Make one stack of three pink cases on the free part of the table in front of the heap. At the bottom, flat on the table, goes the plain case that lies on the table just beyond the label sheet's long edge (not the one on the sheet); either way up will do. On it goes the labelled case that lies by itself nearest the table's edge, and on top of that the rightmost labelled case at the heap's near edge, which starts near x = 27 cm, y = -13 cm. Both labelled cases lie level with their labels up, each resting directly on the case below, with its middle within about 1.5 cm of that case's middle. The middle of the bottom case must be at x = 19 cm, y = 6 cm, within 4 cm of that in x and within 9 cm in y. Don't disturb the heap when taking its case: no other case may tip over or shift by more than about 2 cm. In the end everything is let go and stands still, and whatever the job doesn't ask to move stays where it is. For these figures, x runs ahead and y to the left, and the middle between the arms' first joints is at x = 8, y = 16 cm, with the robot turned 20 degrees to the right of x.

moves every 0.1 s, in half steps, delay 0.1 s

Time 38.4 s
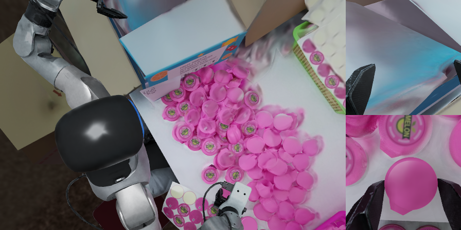C580 R545735224519589542590501457054e498686185 L469678354579560495495497400082e414665318

R478444500501476498490
R453448526503454499490
R430462551504436500490
R415478567504426500490
R408490569502422501490
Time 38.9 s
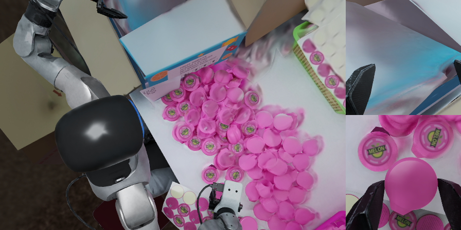C580 R536726228507589545599501483054e498680182 L469678354579560495495497400082e414665318

R407500566500422500490
R407504564500422500490
R404516561499424502490
R401524557497424503490
R420534539496450505490
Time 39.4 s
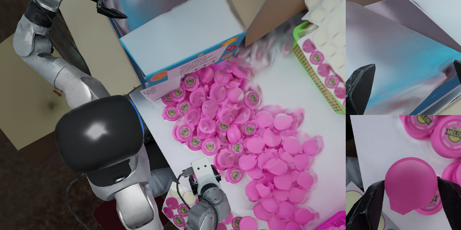C580 R519725243483588544592498540054e503679184 L469678354579560495495497400082e414665318

R440538521496476505490
R465528506496494505490
R484514502
R492504499
R494502500
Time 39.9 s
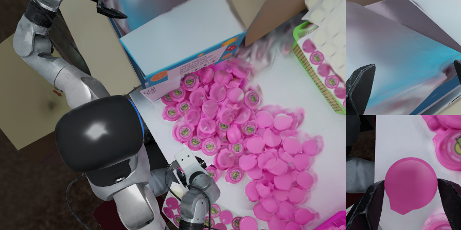C580 R510730248475589538584501554054e506683188 L469678354579560495495497400082e414665318

R494502500
R494502500
R494500500
R496500500
hold
hold
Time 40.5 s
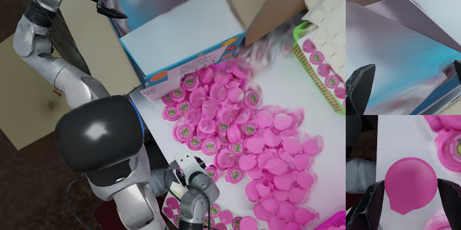C580 R509731247474589538584501554054e505684188 L469678354579560495495497400082e414665318

hold
R502510501
R504518501
R506524500
R504522500
R503516499
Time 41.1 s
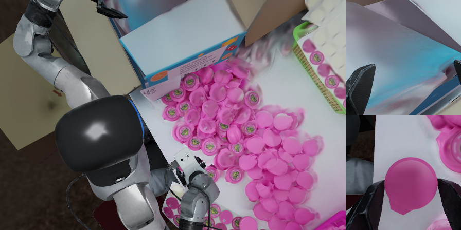C580 R509733248474589538584501554054e505685188 L469678354579560495495497400082e414665318

R503510499
R503506499500500500514
R502502501500500500514
R500502500500500500510
hold
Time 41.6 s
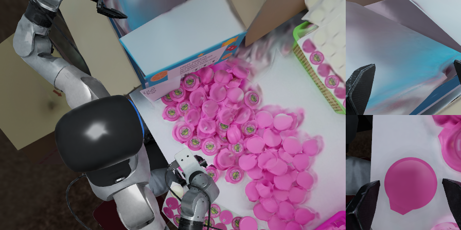C580 R510735248474589538584501555066e505685188 L469678354579560495495497400082e414665318

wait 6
R503488499
R503478499
R505458498500514500500
R506446496502526501500
R522446487502546501500
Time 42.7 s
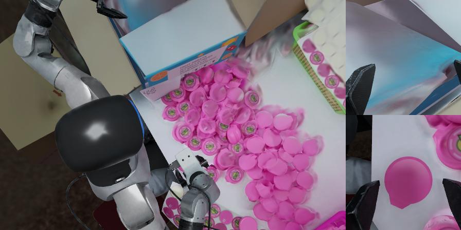C580 R510731247476589539586501551067e505684188 L469678354579560495495497400082e414665318

R537452483500558500500
R555466477501566498500
R560478474501566498500
R564488470501566498500
R568490471501566498500
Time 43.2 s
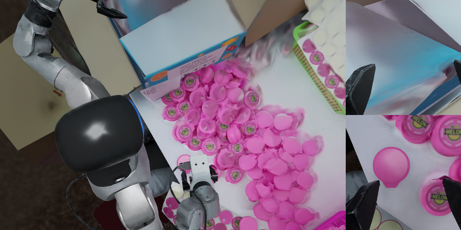C580 R519724243494589546600501510067e501685186 L469678354579560495495497400082e414665318

R562496469498562499500
R558498469497560501500
R537498478498538499500
R518498488500518500500
R505498493
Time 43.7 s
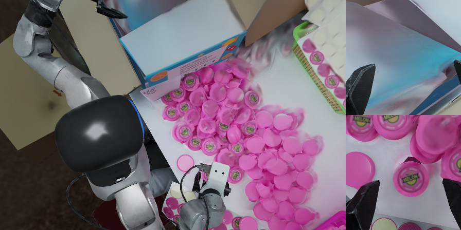C580 R529723238512589545596501472067e500690188 L469678354579560495495497400082e414665318

hold
hold
hold
hold
hold
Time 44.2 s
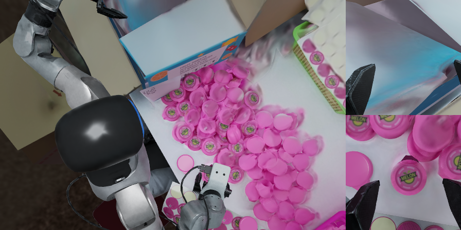C580 R530723238513589545596501470067e499690188 L469678354579560495495497400082e414665318

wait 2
R499518502
R499534504
R497548507
R500552504
R500544504
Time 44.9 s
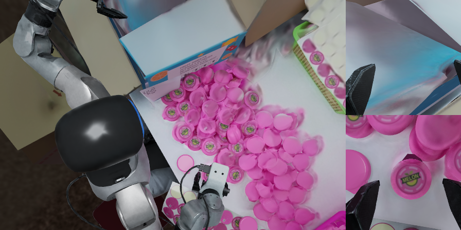C580 R529729238512589545595502470067e497691188 L469678354579560495495497400082e414665318

R501536503
R501522503
R499516502
R499508504
R499504504
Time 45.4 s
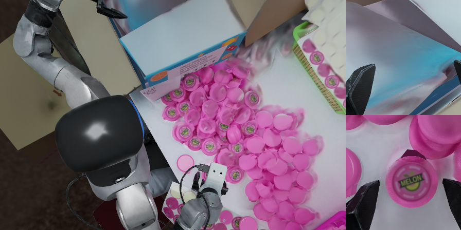C580 R529735238513589544595501470067e495693188 L469678354579560495495497400082e414665318

hold
hold
hold
hold
hold
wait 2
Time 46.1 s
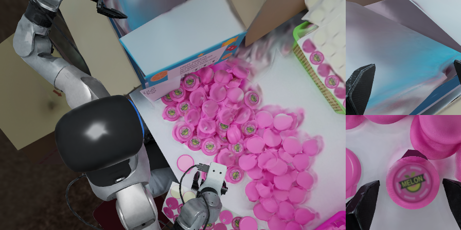C580 R529735238512589544596501470067e495693188 L469678354579560495495497400082e414665318

R499498502500500500477
R499498502500500500477
R500500500500500500487
R498500499500500500490
R500500500500500500490
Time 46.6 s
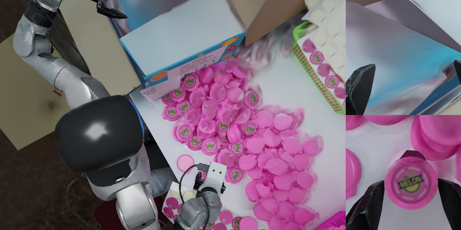C580 R529735238513589544596501471054e495693188 L469678354579560495495497400082e414665318

R500500500500500500490
R497494492
R493486484
R491462479500478500490
R488444482500456500490
R473446504503438499490
R455458527504432501490
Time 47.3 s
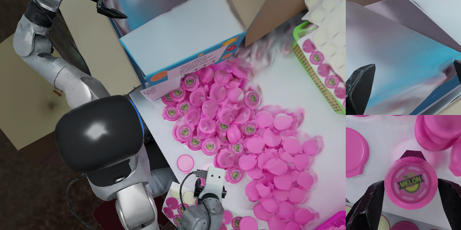C580 R527729234506590544599500486054e496687184 L469678354579560495496497400082e414665318

R445476540504430501490
R437490544501430503490
R435502543500430504490
R437506539499430502490
R443514529499450504490
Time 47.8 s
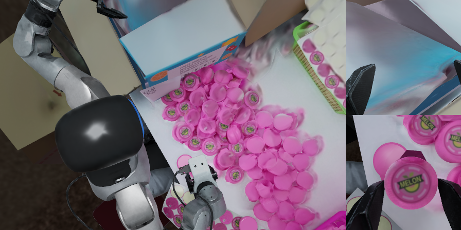C580 R517724244483588544593499537054e502682185 L469678354579560495496497400082e414665318

R449520518497468503490
R468516511499486504490
R486508503497494501490
R496504499
hold
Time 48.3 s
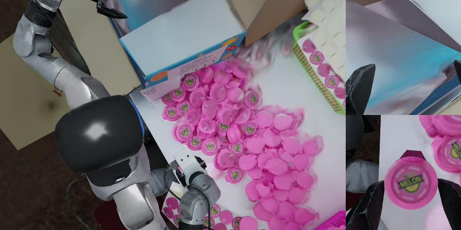C580 R509727248474588539584501554054e505683188 L469678354579560495496497400082e414665318

hold
hold
R502508501
R502518501
R504522501
R504522500
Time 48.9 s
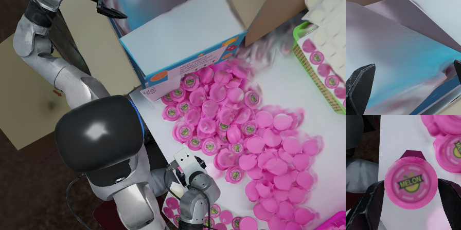C580 R509729248474589538584501554054e505684188 L469678354579560495496497400082e414665318

R503516499
R501510498
R500506500500500500514
R500502500500500500514
R500502500500500500510
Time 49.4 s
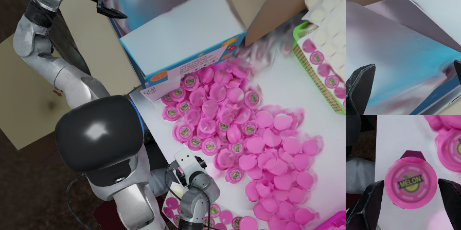C580 R509731248474589538584501554062e505685188 L469678354579560495496497400082e414665318

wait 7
R500488500
R501478498
R509460495502504501500
R514450493504508501500
R542456482513534501500
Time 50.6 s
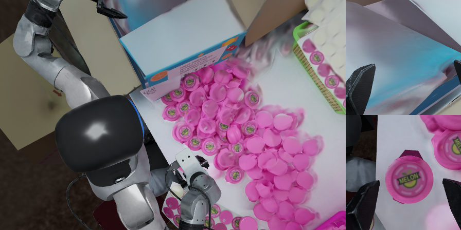C580 R511728247475589539585501553067e504684187 L469678354579560495496497400082e414665318

R564468474520560499500
R587480470527576498494
R602484472528580494494
R604492471528580494500
R602498466526580495500
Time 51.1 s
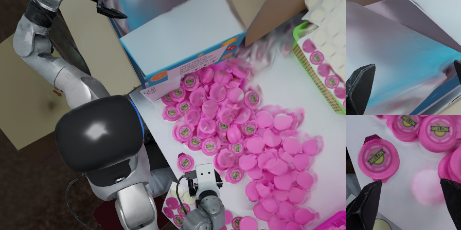C580 R524724241496581558600498510062e494685183 L469678354579560495496497400082e414665318

R597502462525582497500
R594504458524582499500
R580504463522568500500
R565504468517556500500
R539500479509532499500
